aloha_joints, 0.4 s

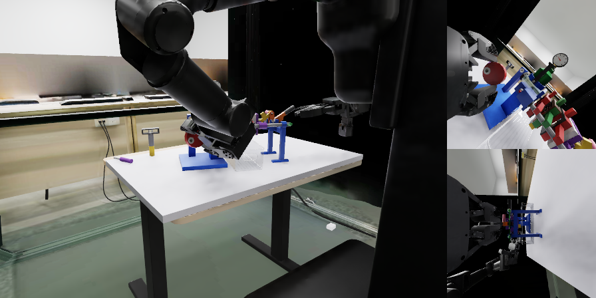R joints 93 -104 -30 -110 135 50 -5, 292 -134 160, 37 91 -17, -93 38 1, 7. L joints -19 76 -81 -128 19 13 66, 373 259 107, 98 -4 -18, -15 -69 -71, 64. Camera -407 690 313, 79 -55 -26, -57 -82 0
[-0.338, 1.325, -1.418, -2.242, 0.330, 0.223, 1.152, 0.77, 1.621, -1.811, -0.518, -1.925, 2.363, 0.878, -0.094, 0.09]

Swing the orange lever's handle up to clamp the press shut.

[-0.401, 1.358, -1.429, -2.153, 0.047, 0.192, 1.005, 0.28, 1.621, -1.811, -0.518, -1.925, 2.363, 0.878, -0.094, 0.08]
